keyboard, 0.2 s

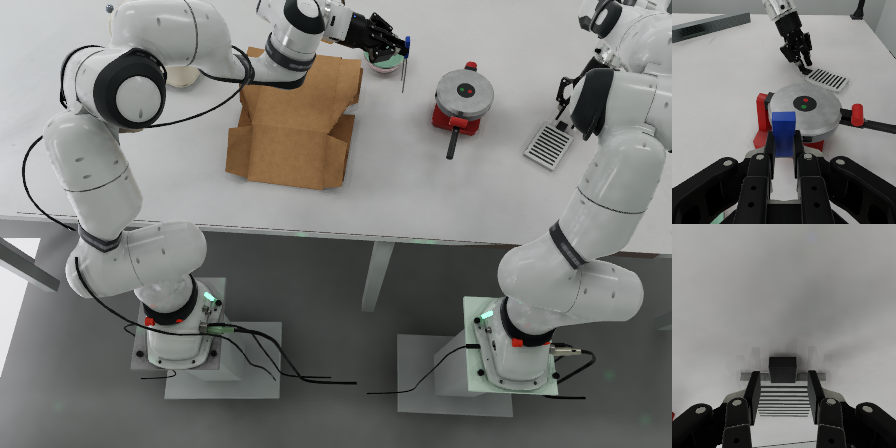R 618 1102 794, -32 85 -42, 80 1 -59, 42. L 166 920 864, 91 42 1, 0 0 -100, 18. Camera 1129, 1 91 41, 100 -1 0

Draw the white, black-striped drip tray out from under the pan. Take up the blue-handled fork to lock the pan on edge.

R> a10 r30 w3 i1 q1 l1 x1 L> x18
